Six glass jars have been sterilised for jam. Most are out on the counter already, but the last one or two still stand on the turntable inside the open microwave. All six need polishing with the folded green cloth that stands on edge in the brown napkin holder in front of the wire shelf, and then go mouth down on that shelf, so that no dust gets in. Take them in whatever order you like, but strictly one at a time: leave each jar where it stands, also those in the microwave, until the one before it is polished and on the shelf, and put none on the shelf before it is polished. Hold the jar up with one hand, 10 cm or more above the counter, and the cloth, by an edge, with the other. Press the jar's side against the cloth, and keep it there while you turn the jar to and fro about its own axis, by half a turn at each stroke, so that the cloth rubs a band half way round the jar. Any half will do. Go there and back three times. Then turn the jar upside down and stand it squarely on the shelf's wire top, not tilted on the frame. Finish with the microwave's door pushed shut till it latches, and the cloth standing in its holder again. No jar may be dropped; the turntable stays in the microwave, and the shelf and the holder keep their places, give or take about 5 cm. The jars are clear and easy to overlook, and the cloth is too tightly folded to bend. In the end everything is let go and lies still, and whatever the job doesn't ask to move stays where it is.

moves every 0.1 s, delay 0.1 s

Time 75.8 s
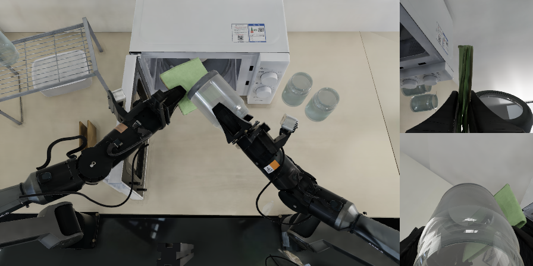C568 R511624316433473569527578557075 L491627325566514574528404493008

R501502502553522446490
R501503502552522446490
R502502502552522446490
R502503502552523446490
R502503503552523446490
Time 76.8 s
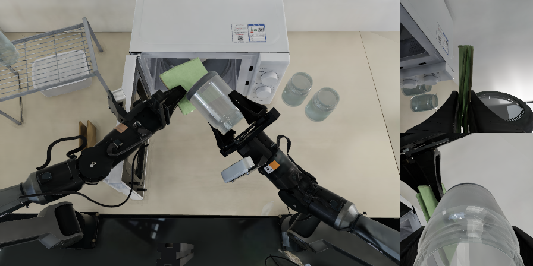C568 R509624314433474570545411511075 L491627325566514574528404493008

R503502503515508484490
R503503503492499507490
R503502503471490530490
R502502502459484542490
R501502501453481548490
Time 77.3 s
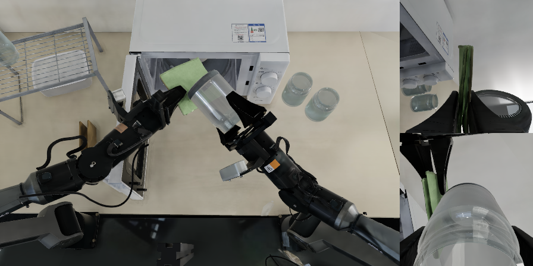C568 R510624315434475571542410507075 L491627325566514574528404493008

R500501500452480550490
R499502499452480550490
R499501499453480550490
R498502498453480550490
R498502498452479550490
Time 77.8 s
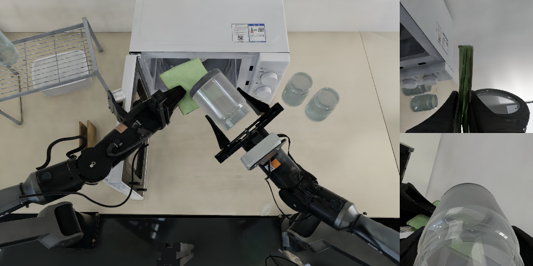C568 R511624316434474571575484564075 L490627325566514574528404493008

R499501499453480550490
R499502499452479550490
R498501499453480550490
R498502499452479550490
R498502498453480549490
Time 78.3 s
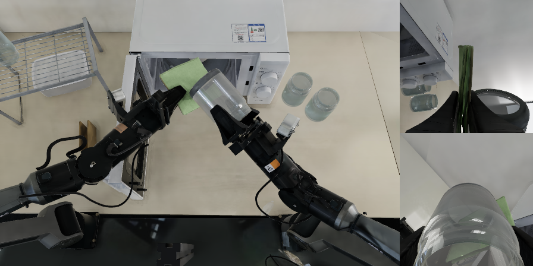C568 R512624317434473570532575558075 L490627325566514574527404493008

R499502499453480549490
R498502499458482544490
R498501498464484539490
R498501498489494512490
R498501498511503488490
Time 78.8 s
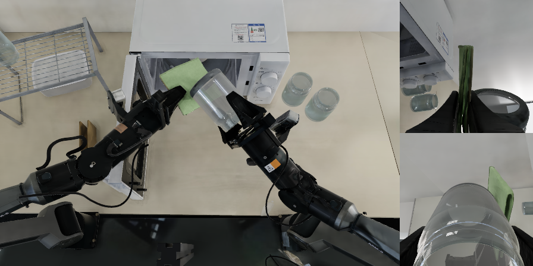C568 R512625317435472571465594505075 L490627325566514574528404494008

R498501498533512466490
R499501499544517453490
R500502500550520448490
R500502500552521446490
R501502501553522446490
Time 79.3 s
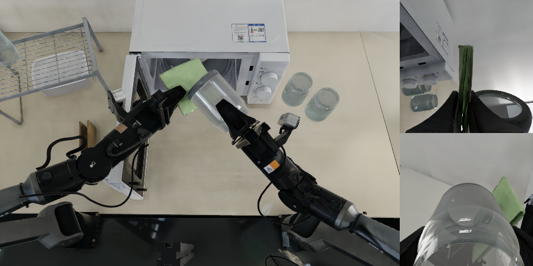C568 R511624316433473569512588546075 L490627325566514574528404494008

R501502502553522446490
R501502502552522446490
R502503502552523446490
R502503502552523446490
R502503502552523446490
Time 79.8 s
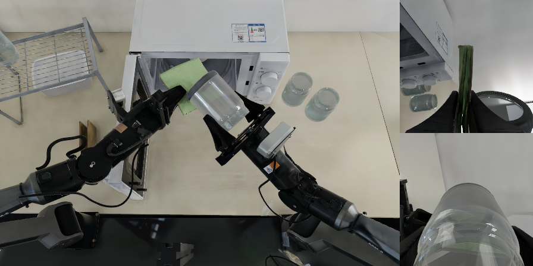C568 R510623315432473569569508572075 L490627325566514574527404493008

R502503502551522446490
R502503503551522447490
R502504503551522447490
R502503503551522447490
R502503503546520452490
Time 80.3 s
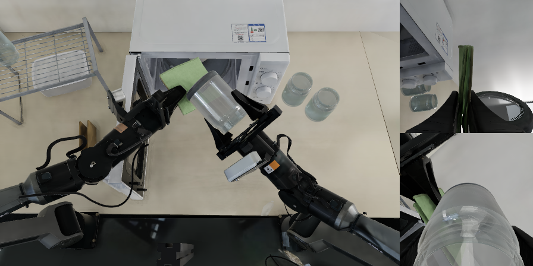C568 R509624314433474569556421525075 L490627325566514574527404494008

R502503503541518457490
R503502503526512473490
R503503503514508485490
R503503503505504494490
R502503503503503497490
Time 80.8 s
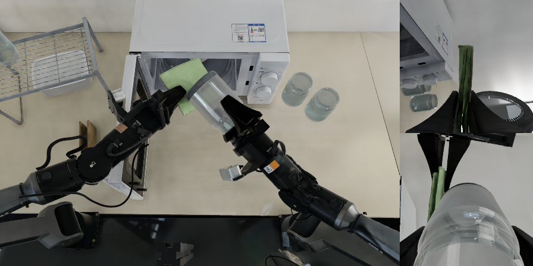C568 R509624314433474570518404481075 L490627325566514574527404493008

R503503503
R503502502
R502502502
R502502502
R501502501
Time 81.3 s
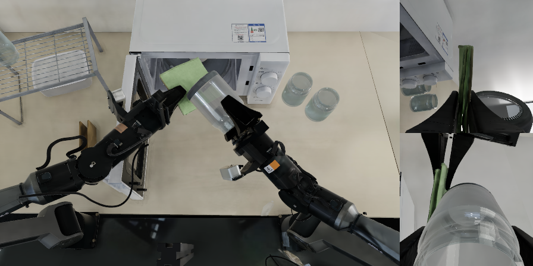C568 R509624315434474570516404478075 L490627325566514574527404493008

hold
hold
hold
hold
R500500500489495511490
R500500500478491522490
